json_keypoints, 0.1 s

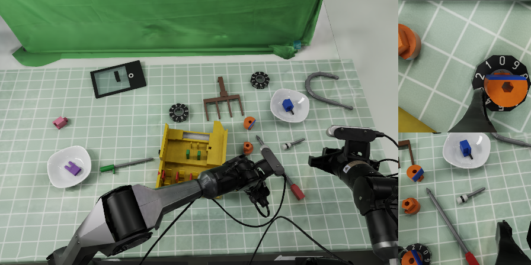R 263 -324 205, 63 -7 -77, -8 -100 3, 24. L 229 -161 53, 17 -30 -94, -88 -48 0, 54. Camera -1 -1 860, 44 0 -90, 0 -100 0
{"right": {"points": [186.8, -315.2, 297.0, 264.5, -302.1, 203.9, 261.1, -346.0, 205.3]}, "left": {"points": [208.7, -124.3, 165.1, 196.1, -178.5, 52.5, 261.2, -143.0, 52.5]}}

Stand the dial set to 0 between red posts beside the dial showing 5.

{"right": {"points": [186.8, -315.2, 297.1, 264.5, -302.7, 204.0, 261.2, -345.6, 205.4]}, "left": {"points": [206.6, -119.1, 177.5, 193.6, -173.8, 65.0, 259.6, -137.6, 65.0]}}
